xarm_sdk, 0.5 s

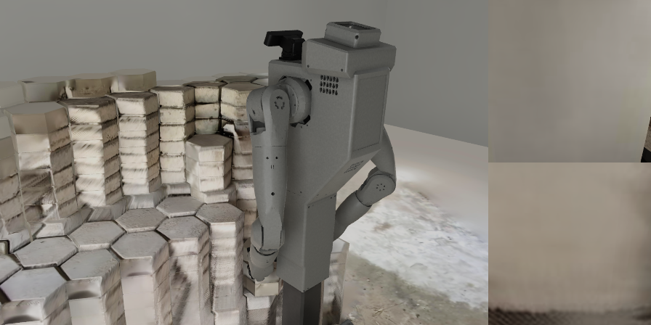R 306 -151 735, 76 60 -25, 26 8 96, 74. L 295 -2 727, 74 -63 -26, -36 -4 -93, 77. Camera -1037 1148 1836, 73 -59 -34, -63 -78 0
right.set_servo_cartesian([306.4, -150.9, 734.5, 104.8, -5.5, 127.0])
right.set_gripper_position(696)
left.set_servo_cartesian([294.7, -1.8, 726.5, -105.6, -14.8, -126.3])
left.set_gripper_position(732)

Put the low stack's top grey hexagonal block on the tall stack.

right.set_servo_cartesian([306.9, -149.8, 745.2, 103.9, -5.5, 127.0])
right.set_gripper_position(304)
left.set_servo_cartesian([300.7, 2.1, 742.7, -104.0, -14.9, -125.4])
left.set_gripper_position(352)
